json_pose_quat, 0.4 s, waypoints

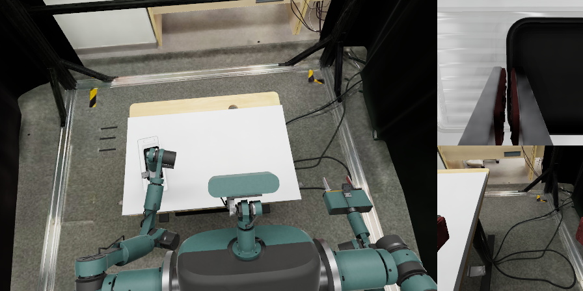R 315 -420 171, 92 0 -39, -1 -100 -3, 86. L 435 342 22, -2 18 -98, 99 13 0, 2. Camera 32 56 1288, 39 -1 -92, -8 -100 -2
{"right": {"position": [0.315, -0.420, 0.171], "rotation": [0.007, -0.835, 0.013, -0.551], "gripper": 0.086}, "left": {"position": [0.435, 0.342, 0.022], "rotation": [0.066, -0.656, -0.750, -0.060], "gripper": 0.002}}

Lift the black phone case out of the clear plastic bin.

{"right": {"position": [0.315, -0.420, 0.170]}, "left": {"position": [0.435, 0.343, 0.022], "rotation": [0.066, -0.657, -0.749, -0.058], "gripper": 0.020}}
